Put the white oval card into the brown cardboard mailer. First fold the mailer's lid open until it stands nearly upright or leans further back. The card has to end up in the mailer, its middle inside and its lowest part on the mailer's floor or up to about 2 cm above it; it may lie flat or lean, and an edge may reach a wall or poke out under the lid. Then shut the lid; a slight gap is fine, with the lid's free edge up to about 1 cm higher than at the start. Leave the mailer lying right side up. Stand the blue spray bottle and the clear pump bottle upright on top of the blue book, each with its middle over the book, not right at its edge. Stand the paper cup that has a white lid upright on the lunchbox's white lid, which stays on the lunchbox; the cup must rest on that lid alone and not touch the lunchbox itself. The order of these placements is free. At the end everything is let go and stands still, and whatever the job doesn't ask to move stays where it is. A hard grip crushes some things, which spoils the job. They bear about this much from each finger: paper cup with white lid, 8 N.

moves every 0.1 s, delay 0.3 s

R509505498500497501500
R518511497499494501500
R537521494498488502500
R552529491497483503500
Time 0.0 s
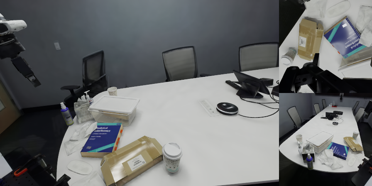C527 R403548368522597505434510575088e341471254

R568538488496479504500
R577544487496476504500
R582548486495474505500
R584549486495473505500
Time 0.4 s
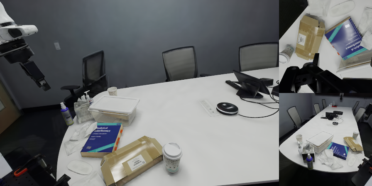C527 R412553366519598506426510567088e344468257

R586549487494472505500
R588547488494472504500
R591548488493472504500
R592550487493471503500
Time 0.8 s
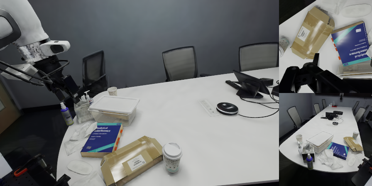C527 R434567361512599508411507546088e356459270

R590552487493470504500
R588553488493469505500
R588554488498472503500
R588555487504476502500
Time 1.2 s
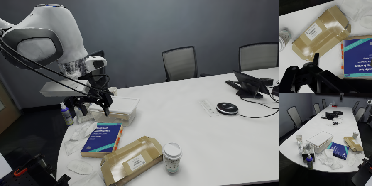C527 R457580355506600506402504519088e376454288

R584554484513483501500
R566542485513490500500
R566543482520494500500
R566545482527496501500
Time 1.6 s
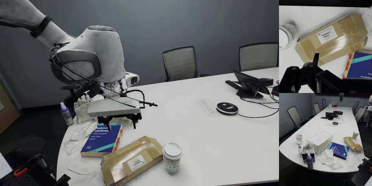C527 R479595351499600508400499494088e395457309

R570550479535497502500
R574555472539498503500
R575558470541498503500
R572557476541498502500
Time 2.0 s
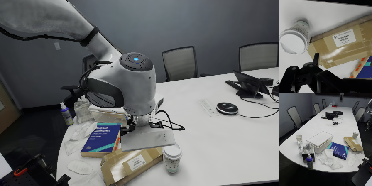C527 R496609344496596528401499489088e413468317

R568556483540498501500
R557552496534498500500
R547547506528498500500
R536544519518498499500
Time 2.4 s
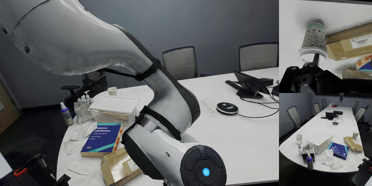C527 R513624333491577563401497489088e437488307

R529541527511498498500
R521530529506498497500
R516520526504498497500
R513510515503499497500
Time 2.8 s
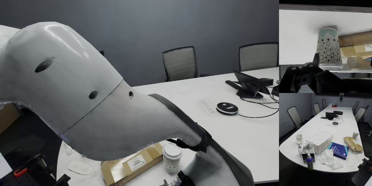C527 R523640332489559580401497489088e450512295

R512503507502500498500
R511499502
R509498501
R508497501
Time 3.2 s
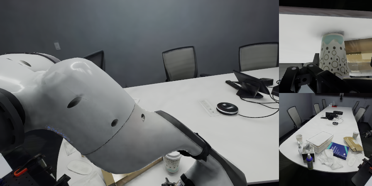C527 R525647339488557581401498486088e452522296

R507498501
R505498501
R503499500
hold
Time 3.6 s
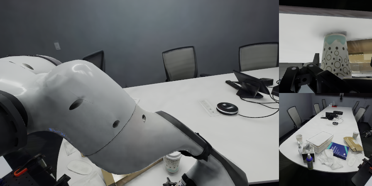C527 R526647339488557582401499486088e452523296

hold
hold
hold
hold
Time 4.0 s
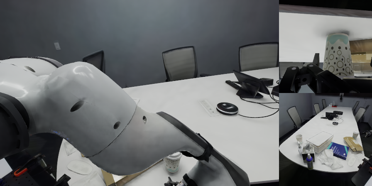C527 R527647339489556582401500487088e452524296

hold
hold
hold
R499503509
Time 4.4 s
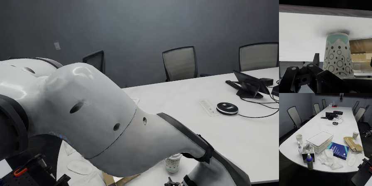C527 R527647339489556582401500487088e452524296

R499507518
R498511531
R497515542
R498515544
R499514542497501499500
R499511535497501499500
R499507528497502499500
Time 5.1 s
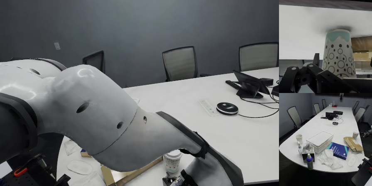C527 R526648347488553584401499486088e452525298

R499505521497502499500
R498505517497502499500
R498505511497502500500
R497505506496502500500
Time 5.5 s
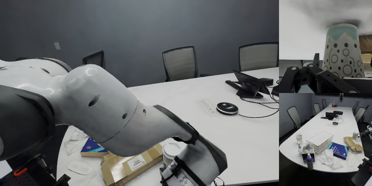C527 R525650358488553584401500486088e452527303

R497505503496502500500
R498504501497502500500
R497504501497501500500
R497504501497501500500
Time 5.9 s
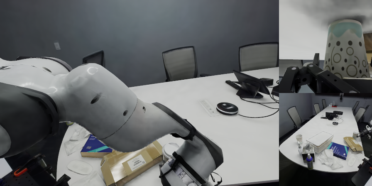C527 R525650361488554584401500486088e452527304

R497503502497501500500
R497501502
R498498501
R499496500
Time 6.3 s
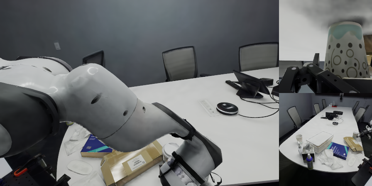C527 R525651361489555583401500487088e452527304

R500495499
R500496498
R500498498
hold
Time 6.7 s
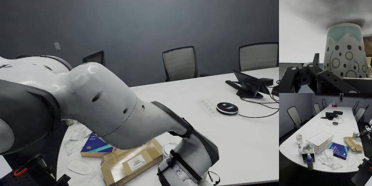C527 R524652362489556582401500487088e452526305

R499501498
R500502499
R500501499
hold
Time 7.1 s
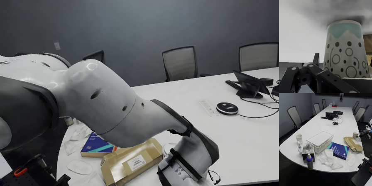C527 R524651362489556582401500487088e452525305

hold
R500500502
R500499506
R500498508500500500491
R499496511500500500491
R499493511500500500493
R499490510
R501485507
R502481504
R503472502
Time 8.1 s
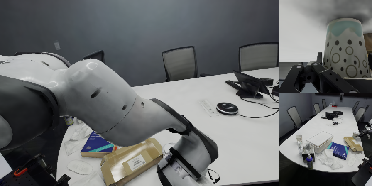C527 R524650363489556582401500487079e452524306

R503464501
R497450508500499500500
R490438515500497501500
R474433532500495501500
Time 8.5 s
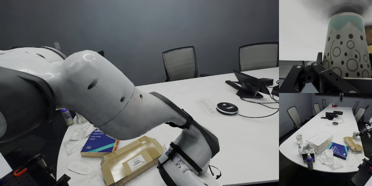C527 R526645364490556582401500488079e451520306

R459431546499493501500
R447437558499492502500
R441443562498492501500
R439454564497493501500
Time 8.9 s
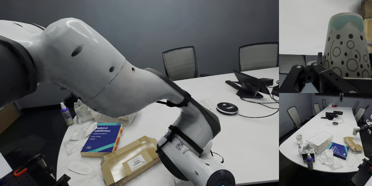C527 R526629369490555583401501487079e448509307

R439462565497493500500
R440471566498494500500
R441477568499494500500
R443484570499495500500
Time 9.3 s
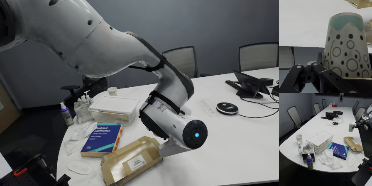C527 R510612388482555582402500478079e440493313

R444489571499495500500
R446492572500495500500
R447493573500495500500
R449494573500495499500
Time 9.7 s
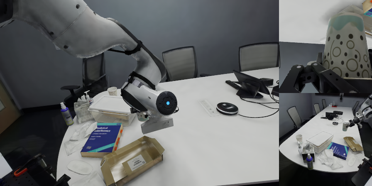C527 R492606410476556579404500471079e432486321

R450495574500494499500
R451496576500495500500
R453497579501496500500
R457499580501497500500
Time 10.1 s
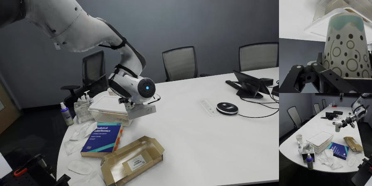C527 R473604431470556577407500464079e428485329

R459502580502497500500
R467508572502497501500
R474514565502497501500
R486526551
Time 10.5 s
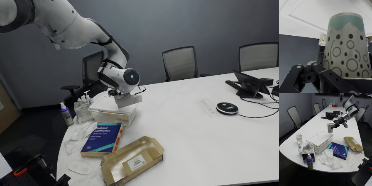C527 R455603452465558574409500458079e423486337

R494535539
R502536528
R506532520
R509521517
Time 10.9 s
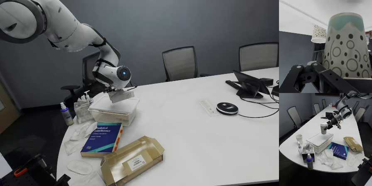C527 R443606467462557573411499454079e421492346

R509511515503500499500
R508504514503500498500
R507501513503500498500
R505501512503499498500
